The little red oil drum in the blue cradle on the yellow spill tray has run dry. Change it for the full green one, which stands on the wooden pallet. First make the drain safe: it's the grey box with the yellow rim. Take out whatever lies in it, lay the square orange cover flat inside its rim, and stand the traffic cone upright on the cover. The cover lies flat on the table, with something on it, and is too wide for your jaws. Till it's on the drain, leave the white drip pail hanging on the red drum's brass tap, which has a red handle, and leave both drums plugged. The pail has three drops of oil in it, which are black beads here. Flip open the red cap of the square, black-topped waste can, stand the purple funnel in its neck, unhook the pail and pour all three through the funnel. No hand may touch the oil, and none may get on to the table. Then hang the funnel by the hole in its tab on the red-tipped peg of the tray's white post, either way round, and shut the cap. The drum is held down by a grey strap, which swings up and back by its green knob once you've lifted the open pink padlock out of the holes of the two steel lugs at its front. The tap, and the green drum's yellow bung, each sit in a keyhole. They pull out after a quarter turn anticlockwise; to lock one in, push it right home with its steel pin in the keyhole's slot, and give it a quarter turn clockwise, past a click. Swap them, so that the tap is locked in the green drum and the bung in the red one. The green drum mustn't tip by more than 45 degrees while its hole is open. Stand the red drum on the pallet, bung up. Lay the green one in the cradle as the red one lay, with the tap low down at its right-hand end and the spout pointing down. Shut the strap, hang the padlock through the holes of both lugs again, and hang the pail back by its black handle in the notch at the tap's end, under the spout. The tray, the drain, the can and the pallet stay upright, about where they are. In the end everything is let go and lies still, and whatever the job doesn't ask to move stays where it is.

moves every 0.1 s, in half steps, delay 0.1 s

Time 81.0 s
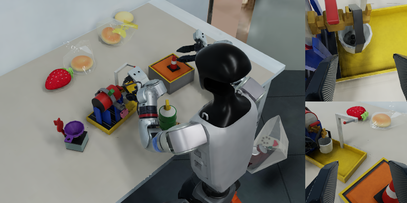C546 R523731532402520504505503600050e581742493 L482753503453567558575497566054e499740439

R499492496501492506500 L498510512495494503500
R499492496501492506500 L498506512495494503500
R498492498501492506500e517490507 L498506512495496503500
R500492498499494506500e521490507 L500504512497496504500
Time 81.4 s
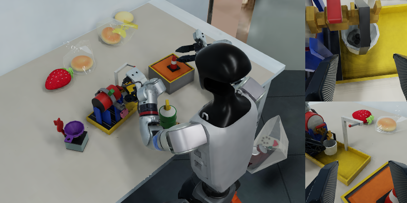C546 R522730531401517499499502600050e581742493 L479756504450570551571499571054e500739440

R500496498497496504500 L503500508
L507494509
R504498503 L509492509501504504500
R504498503 L507492509501504504500
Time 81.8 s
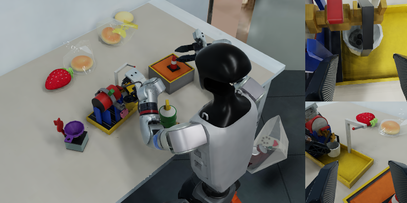C546 R522729530401516496497502600050e583741494 L479757504449570550569499572054e500739441

R504498503 L509492509501504504500
R504500503 L507494507
R504500503 L504496503
R504500503
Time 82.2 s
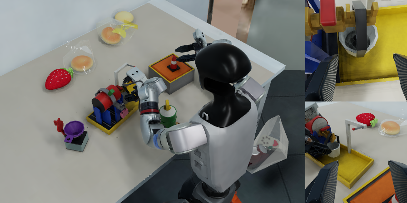C546 R522729530401516497497503600050e583741494 L480756505448569551570500571054e500739442

hold
hold
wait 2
L491514509500484500500
L482528515502470498500
